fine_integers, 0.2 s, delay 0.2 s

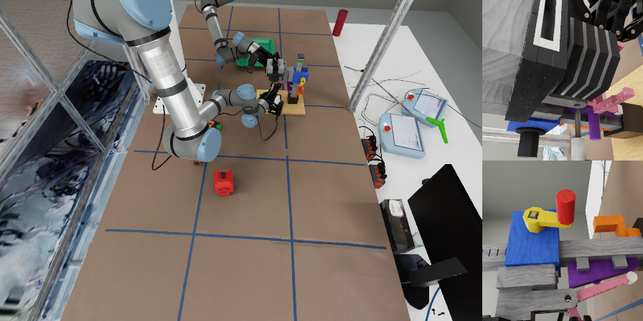R 551 -18 148, 48 88 -1, -2 1 -100, 8. L 571 95 162, 83 -47 -31, -36 -2 -93, 13. Camera 410 -1103 1005, -3 57 -82, 100 6 1
55144,-1762,14754,-15355,4083,-3682,785,57072,9484,16152,-12877,17925,-14666,1324

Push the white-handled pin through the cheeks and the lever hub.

55214,-1726,14781,-15307,4207,-3690,0,57075,8542,16144,-12882,17939,-14639,0
